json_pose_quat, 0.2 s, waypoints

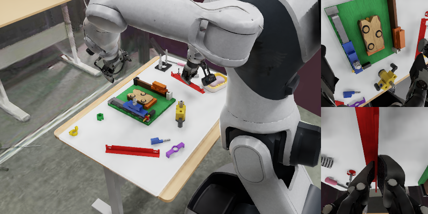R 348 -218 50, 24 -5 -97, 22 98 1, 3. L 513 65 206, 18 -49 -85, -24 -86 44, 108. Camera -219 846 883, 43 -64 -64, -83 -56 0
{"right": {"position": [0.348, -0.218, 0.050], "rotation": [0.125, 0.109, 0.986, -0.010], "gripper": 0.003}, "left": {"position": [0.513, 0.065, 0.206], "rotation": [0.243, 0.958, -0.095, 0.117], "gripper": 0.108}}

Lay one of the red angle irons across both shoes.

{"right": {"position": [0.353, -0.199, 0.071], "rotation": [0.131, 0.027, 0.991, 0.001], "gripper": 0.000}, "left": {"gripper": 0.109}}
